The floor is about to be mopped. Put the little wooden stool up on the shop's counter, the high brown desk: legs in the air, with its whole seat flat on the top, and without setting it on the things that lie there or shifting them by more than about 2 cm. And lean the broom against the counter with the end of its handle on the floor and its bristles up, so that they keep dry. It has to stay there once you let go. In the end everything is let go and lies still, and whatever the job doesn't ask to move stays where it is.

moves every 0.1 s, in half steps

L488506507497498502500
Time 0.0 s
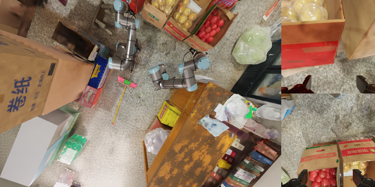C603 R636735290531588536423502564088 L493814408531589533578496438087

L452518526488492507500
L400540547476486514500
L338566563463478520500
L280590567449474520500
L312578551458478515500
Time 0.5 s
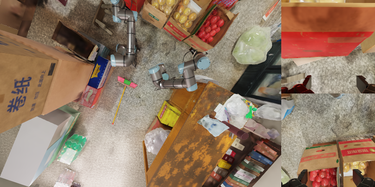C603 R636735290531588536423502564088 L477821415522595523583494445087

L285592536453478511500
L277598515450478506500
L278600501453478502500
L311586490460482498500
L366562489471488498500
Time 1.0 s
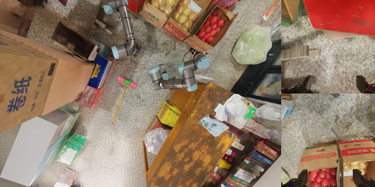C603 R636735290531588536423502564088 L445835418517599502589485457087

L418538490483492498500
L456520493490496499500
L479510496
L490504499
L496502500
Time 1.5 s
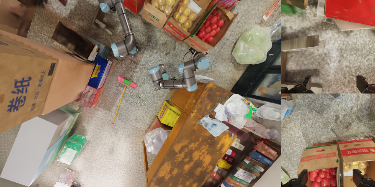C603 R636735290531588536423502564088 L438838417518598496590482460087

hold
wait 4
L490502506
L458514527498502501500
L411532554495504503500
L355560581490508503500
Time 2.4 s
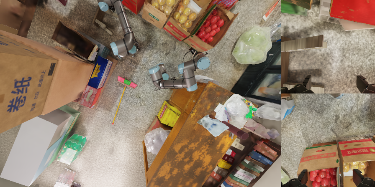C603 R636735290531588536423502564088 L433840420517598495590482460087

L302592598486510504500
L332582581489508502500
L306608577487508501500
L290630565486510499500
L331608548488508500500
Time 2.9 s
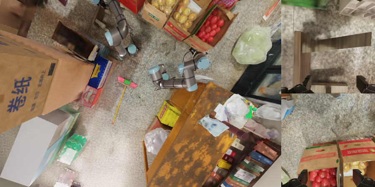C603 R636735290531588536423502564088 L406854433516598488588480457087

L322624537488508500500
L337622526490508499500
L363608516492506498500
L401580509495504499500
L439550503
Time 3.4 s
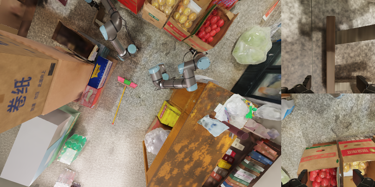C603 R636735290531588536423502564088 L385869437516597483586478455087

L466528501
L484514500
L491506501
L496504500
hold
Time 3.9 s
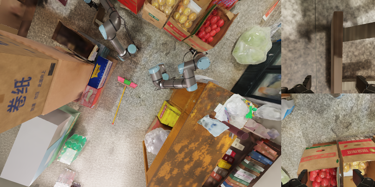C603 R636735290531588536423502564088 L381872437516597482586477455087

hold
hold
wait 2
L509506495500500500468
L516512491498500501468
L519520489497500499468
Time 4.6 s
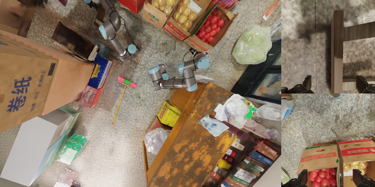C603 R636735290531588536423502564088 L381874436516597482586477455081

L521522488
L518518492500500500481
L517520493
L515520494
L513520495
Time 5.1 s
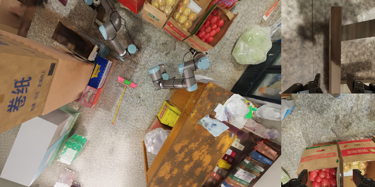C603 R636735290531588536423502564088 L383877435516597481586477455056

L512520493
L510520494
L510518494
L510516497
L510516497
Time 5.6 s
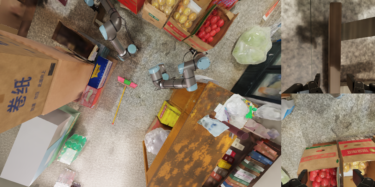C603 R636735290531588536423502564088 L384880434516597481586477455056

L508514498
L508512498
L508512498
L506510499
L506508499
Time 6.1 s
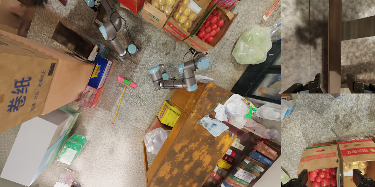C603 R636735290531588536423502564088 L385883433516597481586477455056

L506506499
L504506500
L503506498
L503506498
L503506498
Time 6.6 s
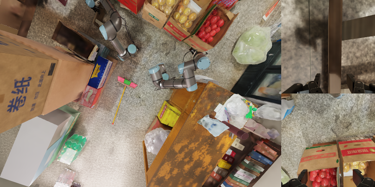C603 R636735290531588536423502564088 L385884433516597481586477455055

L504506500
L504506500
L504506500
L504506500
L506506499
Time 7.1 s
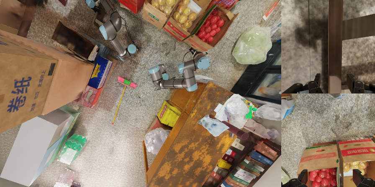C603 R636735290531588536423502564088 L385885433516597481586477455056

L506506499
L504506500
L504504500
hold
hold
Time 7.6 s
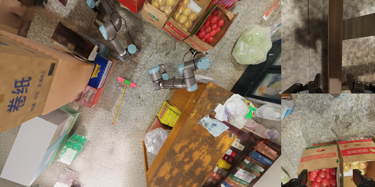C603 R636735290531588536423502564088 L386886433516597481586477455055

hold
hold
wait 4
L500498500500500500460
L499498498500500500460
L499498498500500500460
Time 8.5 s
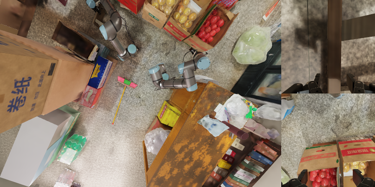C603 R636735290531588536423502564088 L386886433516597481586477455049

hold
L499500498500500500460
L499500498500500500474
L500500500500500500477
L500500500500500500477
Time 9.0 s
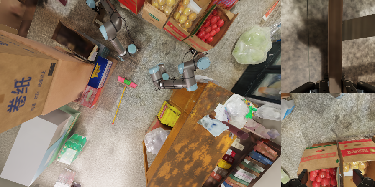C603 R636735290531588536423502564088 L386886433516597481586477455023

L500500500500500500477
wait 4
L500490500
L500480500
L500470500
L497460502
L497456502
L498456504
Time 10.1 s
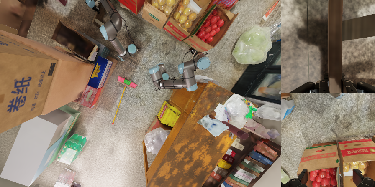C603 R636735290531588536423502564088 L386882432516597481586477455023

L499454503
L499454503
L499464503
L499474503
L499484503
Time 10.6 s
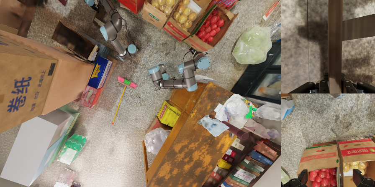C603 R636735290531588536423502564088 L386876432516597481586477455023

L499490503
L499494503
hold
hold
hold
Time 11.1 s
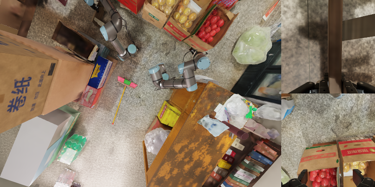C603 R636735290531588536423502564088 L386875433516597481586477455023

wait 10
L498486489502496499490
L497446460509482495490
L500388417517464490490
L506320364529440485490
L508340379525448488490
L523298345534432482490
